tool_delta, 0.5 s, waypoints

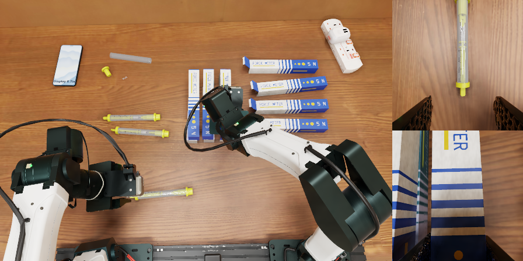R 78 757 313, 1 83 55, 100 0 -2, 38. L -179 672 89, 41 91 4, 8 1 -100, 50. Camera 801, -1 94 34, 100 1 0

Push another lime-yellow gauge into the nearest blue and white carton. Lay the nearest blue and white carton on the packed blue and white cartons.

R521495478504506502499 L500499501500501500501
